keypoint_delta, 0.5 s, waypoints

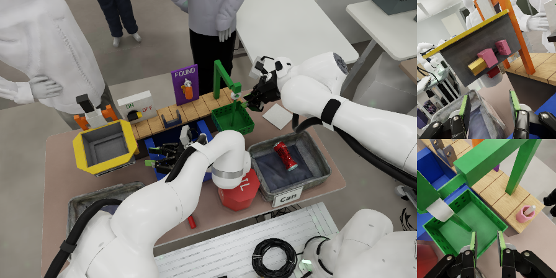R 138 721 580, -62 75 23, 33 -2 95, 32. L -207 778 382, -100 -2 5, 4 35 93, 56. Camera 988, 0 86 50, 100 0 0

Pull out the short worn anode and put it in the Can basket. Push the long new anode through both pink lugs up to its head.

R524515579478475519480477509 L509470468507508502505471585
